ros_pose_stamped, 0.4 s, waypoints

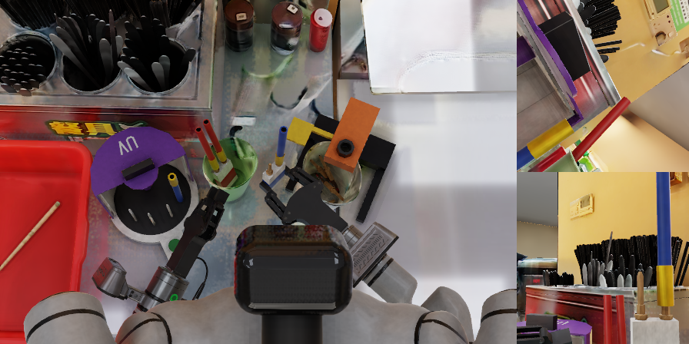R 290 6 164, 69 72 0, 72 -69 0, 37. L 260 103 168, 86 -48 17, -39 -41 83, 25. Camera -62 38 1220, 33 0 -95, -1 -100 0
right_pose: {position: {x: 0.2896, y: 0.0064, z: 0.1644}, orientation: {x: -0.649, y: -0.277, z: -0.651, w: 0.278}}
right_gripper: {position: 0.0375}
left_pose: {position: {x: 0.2600, y: 0.1028, z: 0.1682}, orientation: {x: 0.625, y: 0.154, z: 0.560, w: 0.523}}
left_gripper: {position: 0.0252}

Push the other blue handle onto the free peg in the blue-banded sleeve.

right_pose: {position: {x: 0.2897, y: 0.0064, z: 0.1644}, orientation: {x: -0.649, y: -0.277, z: -0.652, w: 0.279}}
right_gripper: {position: 0.0000}
left_pose: {position: {x: 0.2595, y: 0.1031, z: 0.1689}, orientation: {x: 0.634, y: -0.115, z: 0.727, w: 0.237}}
left_gripper: {position: 0.0256}
